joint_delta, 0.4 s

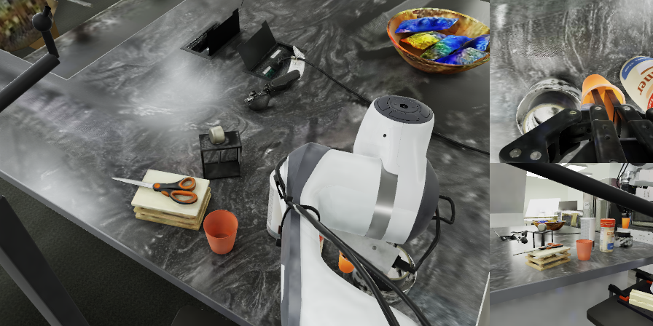R joints 11 -61 -15 -160 -13 101 21, 253 -34 173, 0 0 -100, 27 96 0, 8. Camera -195 -1 856, 63 24 -74, 37 -93 1

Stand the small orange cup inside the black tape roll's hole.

R488585441545466544449513
